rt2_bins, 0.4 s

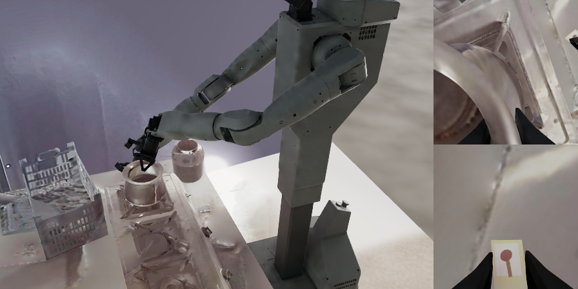R 775 -253 29, 45 14 -88, 30 -95 0, 31. L 720 -60 257, 36 -1 -93, -34 -93 -12, 21. Base. Head 0 54. Camera 893 1451 1393, -26 -78 -56, -95 31 0

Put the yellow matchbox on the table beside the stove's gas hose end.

0 133 132 128 128 126 129 182 129 127 125 128 127 128 208 128 128 128 128 128
